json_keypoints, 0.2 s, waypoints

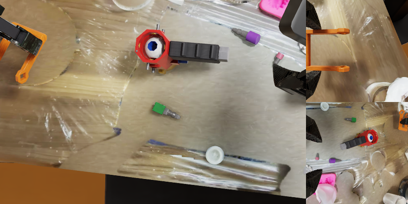R 283 -211 174, 24 52 -82, 91 -42 0, 55. L 318 247 70, -21 -12 -97, 37 91 -19, 77. Camera 146 -210 901, 8 25 -96, 2 -97 -25
{"right": {"points": [253.8, -273.6, 272.6, 248.7, -195.3, 174.4, 316.7, -226.4, 174.5]}, "left": {"points": [343.3, 261.3, 186.7, 336.3, 290.9, 60.9, 300.2, 202.4, 79.8]}}

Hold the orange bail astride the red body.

{"right": {"points": [253.8, -273.5, 272.7, 248.7, -195.2, 174.5, 316.9, -226.3, 174.7]}, "left": {"points": [347.4, 259.8, 185.2, 325.9, 266.8, 64.0, 313.2, 213.1, 76.3]}}
